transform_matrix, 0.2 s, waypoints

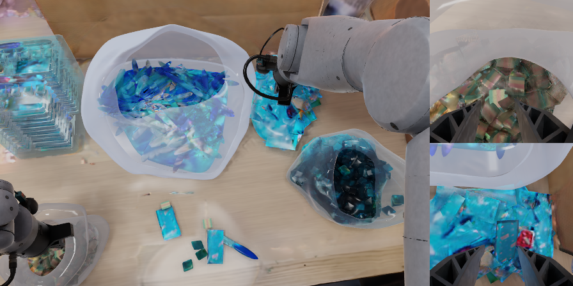R 607 -248 144, 45 -6 -89, 85 -29 45, 30. L 304 298 53, 1 0 -100, 12 -99 1, 30. Camera 97 -15 843, 46 -7 -88, -14 -99 0
right matrix: 0.282 0.847 0.450 0.607 0.956 -0.286 -0.062 -0.248 0.076 0.448 -0.891 0.144; gripper: 0.030
left matrix: 0.992 0.124 0.008 0.304 0.124 -0.992 -0.004 0.298 0.007 0.005 -1.000 0.053; gripper: 0.030

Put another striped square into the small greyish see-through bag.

right matrix: 0.282 0.848 0.449 0.607 0.956 -0.286 -0.062 -0.248 0.076 0.447 -0.891 0.144; gripper: 0.029
left matrix: 0.992 0.126 0.000 0.304 0.126 -0.992 0.003 0.298 0.000 -0.003 -1.000 0.091; gripper: 0.031
